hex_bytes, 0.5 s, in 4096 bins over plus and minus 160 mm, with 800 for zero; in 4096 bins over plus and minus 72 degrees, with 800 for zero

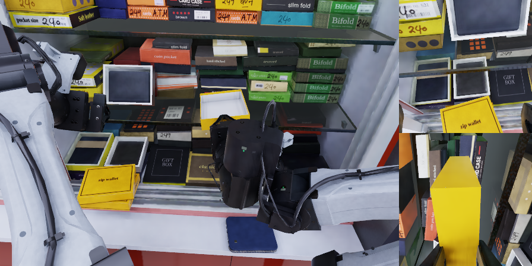R 59 269 441, -4 -1 100, 14 99 2, 26. L -231 246 442, 6 53 85, 99 4 -9, 98. Camera 538, 1 55 83, 100 -2 0

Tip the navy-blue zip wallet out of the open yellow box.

7CC9D5A1C7728107CAC3B800800800800800800000
